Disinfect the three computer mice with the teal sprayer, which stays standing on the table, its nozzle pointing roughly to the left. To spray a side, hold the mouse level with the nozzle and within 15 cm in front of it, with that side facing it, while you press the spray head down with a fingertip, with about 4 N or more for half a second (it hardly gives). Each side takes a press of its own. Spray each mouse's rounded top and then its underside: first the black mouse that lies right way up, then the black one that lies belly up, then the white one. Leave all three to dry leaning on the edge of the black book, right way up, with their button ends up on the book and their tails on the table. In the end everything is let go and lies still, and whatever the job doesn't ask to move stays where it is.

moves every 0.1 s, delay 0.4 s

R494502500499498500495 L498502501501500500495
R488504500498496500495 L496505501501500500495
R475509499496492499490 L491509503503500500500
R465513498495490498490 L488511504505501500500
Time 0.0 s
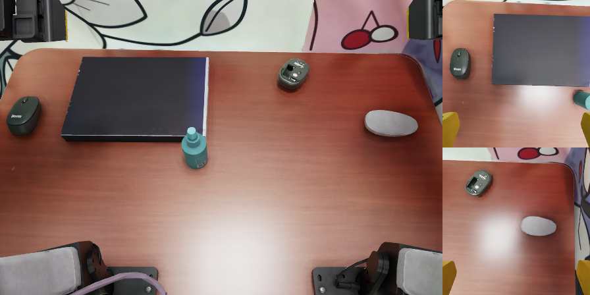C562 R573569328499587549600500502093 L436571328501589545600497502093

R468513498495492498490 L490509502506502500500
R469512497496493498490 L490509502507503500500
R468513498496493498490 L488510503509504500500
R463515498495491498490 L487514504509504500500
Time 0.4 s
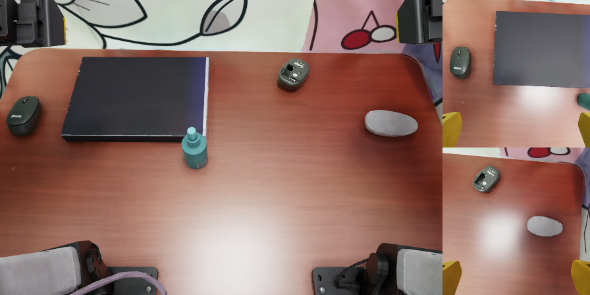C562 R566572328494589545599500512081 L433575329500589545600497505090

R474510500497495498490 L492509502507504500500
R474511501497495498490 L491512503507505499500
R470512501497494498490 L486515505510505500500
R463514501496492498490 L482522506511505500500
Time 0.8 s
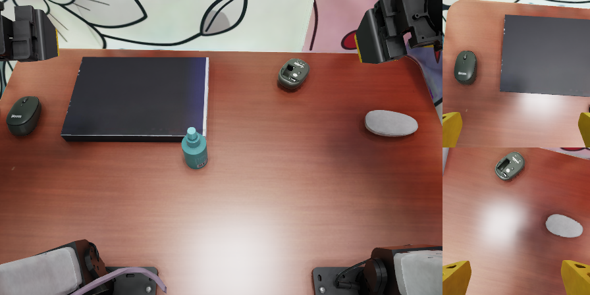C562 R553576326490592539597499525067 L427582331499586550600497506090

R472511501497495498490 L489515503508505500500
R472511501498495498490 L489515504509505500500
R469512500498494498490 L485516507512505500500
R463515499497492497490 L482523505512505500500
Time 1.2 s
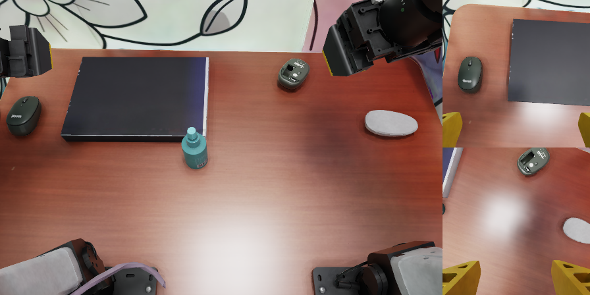C562 R541581325488594532593499537049 L420591332500583556600497505090

R472512500497495498490 L490516503508506499500
R472512501498495498490 L490517504508506499500
R469511501498494498490 L486520508511506500500
R461514500498491498490 L482529507510505499500
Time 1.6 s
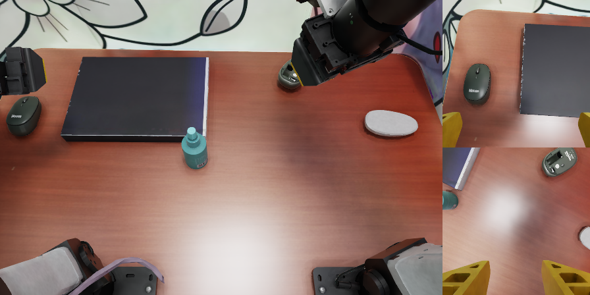C562 R530586324487596526588499547034 L413599334499577564600497505090

R470509501499494499490 L490523504507505498500
R470506502500494500490 L490521504508506499500
R466505502501494500492 L486520506511505500500
R457507502500492500494 L482527505511505499500
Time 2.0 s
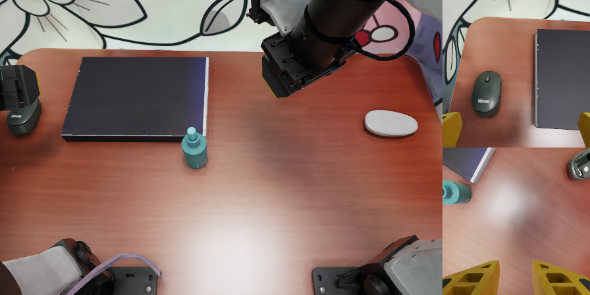C562 R520592323488597519583499556019 L406607335499571570600498504090

R466503503501494501495 L490522502507505498500
R466500503501494501495 L493518502507505498500
R462498502501493502500 L490513505509505500500
R455501501501491501500 L488517504509505500500
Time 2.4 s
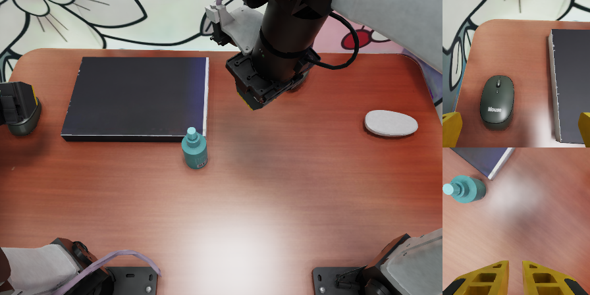C562 R509597321489598514576499564004 L399616336499564576600498503090

R464501500500493501500 L493515502507505499500
R471503500500494501500 L498512501506505499500
R476503501501496502500 L499508502505504500500
R477505501501495502500 L500508502504504499500
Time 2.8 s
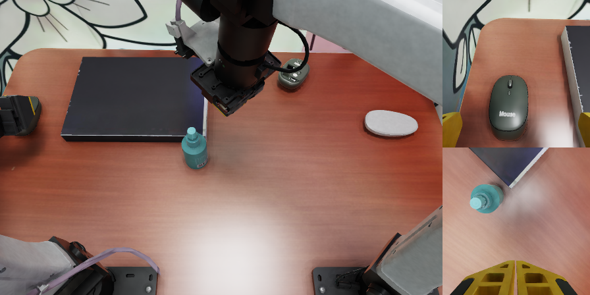C562 R498600320490599511570499571000 L394623337499559581600498502090

R477504502501496503500 L500507501504503499500
R480502502501496503500 L500505501504503500500
R481499502502497503500 L501503500503503500500
R484496502502497504500 L501501501502503500500
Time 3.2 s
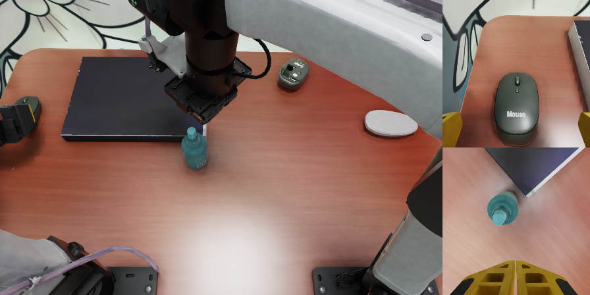C562 R493605319491599509566499575000 L393627338501556583600498501090

R486497503502498504500 L501501501503503500500
R488499503502498504500 L500501501503502500500
R489502502501498503500 L501502501503502500500
R491505500 L501503501502502500500
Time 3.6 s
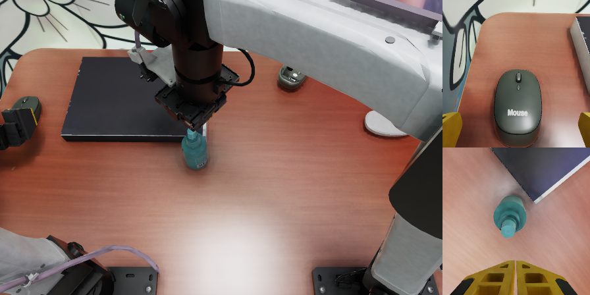C562 R490607319492599508565499576000 L393628338501556583600497500090

R493506499 L502502500
R494506498
R494505497 L501498501502502500500
R494504497 L501498501502502500500
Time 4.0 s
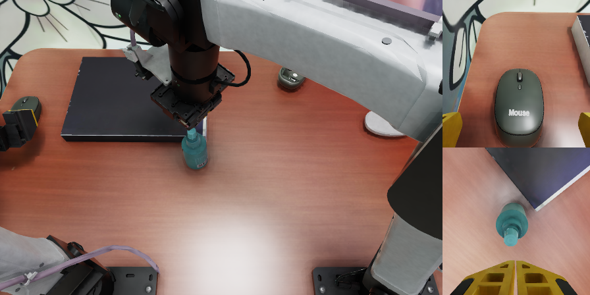C562 R489607320489599511565499576000 L392629338501555584600498500090

R495503497 L501498501502502500500
R496503498 L500498501502502501500
R498502499 L500498501
hold
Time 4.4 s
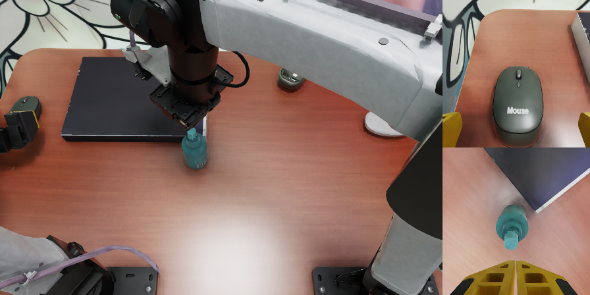C562 R488607320489599510564499577000 L393630338502555584600497500090

hold
hold
hold
R500501500 L499503502
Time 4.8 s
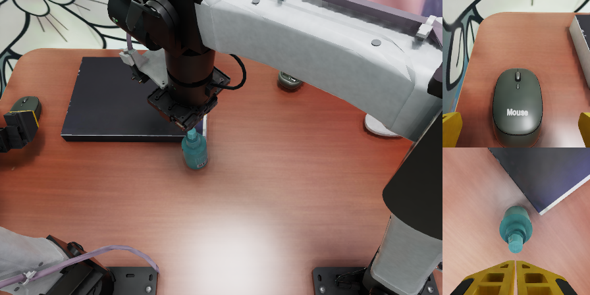C562 R487608320488599510564500577000 L393630338503554584600498498090

R500501499 L499506503
R501502498 L499515507
R501502498 L500520509
R502501499 L501519507
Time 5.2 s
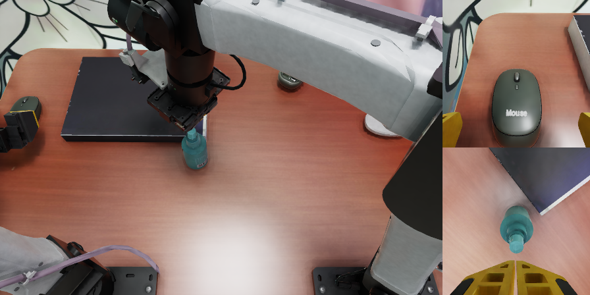C562 R487608320488599509564500577000 L392630338502553585600499498090

L504517507498499497495
R501497500 L503514508499499498495
R500496500 L503515508498499498490
R501496500 L503514507498499497491
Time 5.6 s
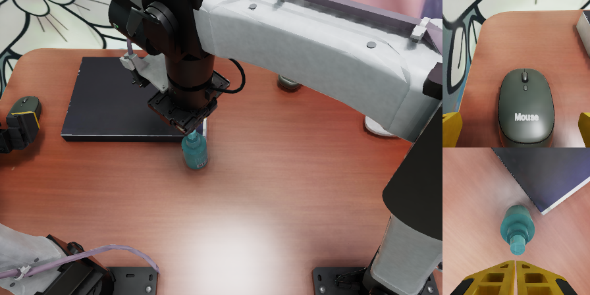C562 R487610319489599509563500577000 L391634340502552585600500498090

R501496500 L503511507498498498495
R501496500 L502506506
R500495500 L502506506
R500495500 L501508506
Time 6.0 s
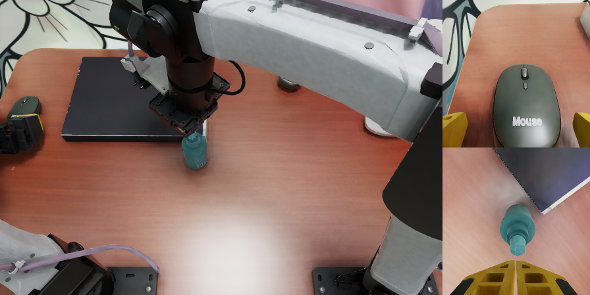C562 R488610319489599509563500577000 L391639342503552585600499497078

R500495500 L501509506498498498500
R500496501 L501506505498498498500
R500497501 L501503505
L500500505499499500495
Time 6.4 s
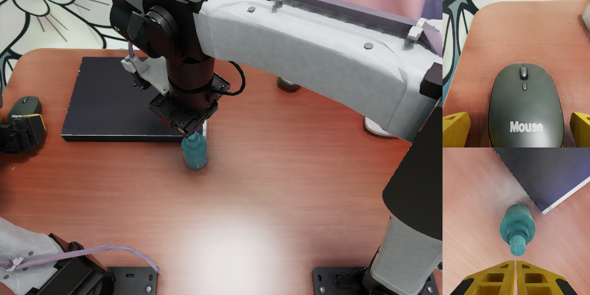C562 R488611319489599509563500577000 L391640343503552585600499497077

L500501505499499500495
L500501505499499500490
L500501504499499500490
L499499504499499500490
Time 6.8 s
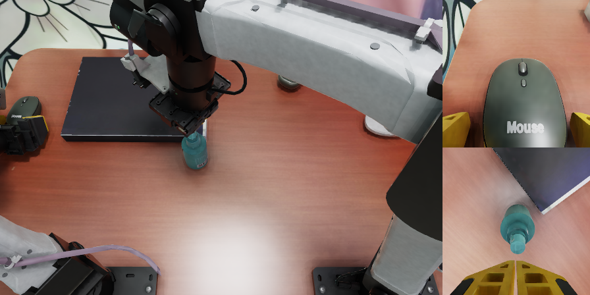C562 R488610319488599509563500577000 L392642343503553585600498497075

L498498503500499500490
L497498503500499500490
L497498502500499500490
L498498502500499501495
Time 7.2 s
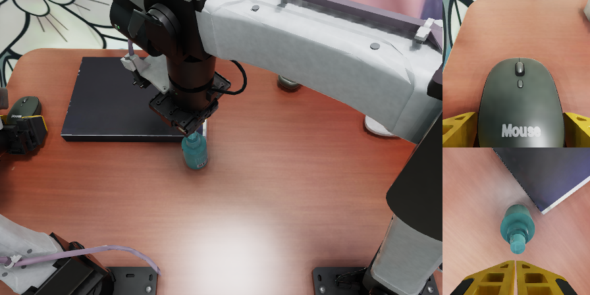C562 R488610319488599509563500577000 L392643343503553584600498497059

L499498501500500500495
L500498501501500500495
L500498501501501500505
hold
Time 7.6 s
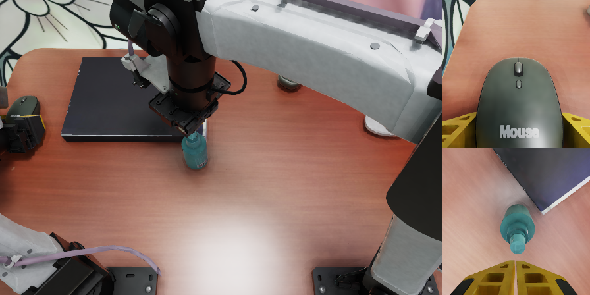C562 R488610319488599509563500577000 L392643344502554584600498499057

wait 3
L501490500
L501482500
L506468499501502506500
L511456498501503513500
L508460500502503514500
L515472495500504519500
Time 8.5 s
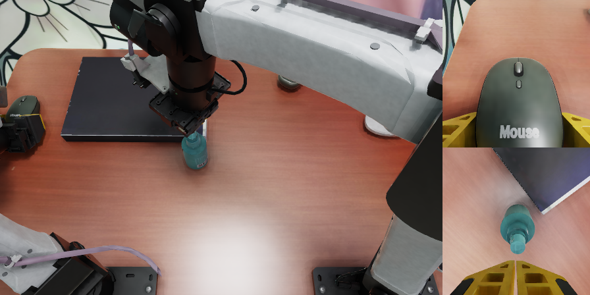C562 R488610319488599509563500577000 L392642344504555583600495499057

L521487489497504521500
L529490485496505525500
L528489485496506528500
L527492484495505529500
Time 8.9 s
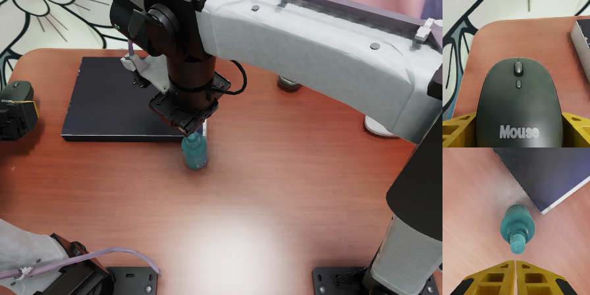C562 R488610319488599509563500577000 L396629345500553585599509494057

L525495483495505529500
L525499481494505529500
L525501480494504529500
L525503479494504529500
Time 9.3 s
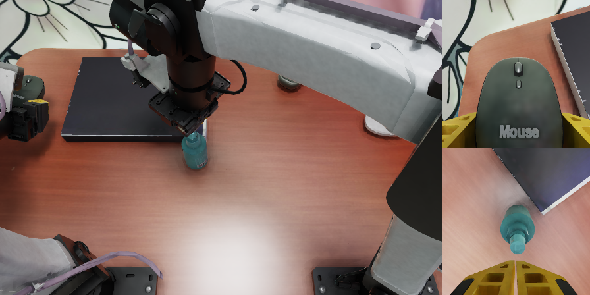C562 R487609319488599509563500577000 L406623343494553585593534485057

L524504479494504529500
L523505478494504529500
L523505478495504530500
L523504477496504530500
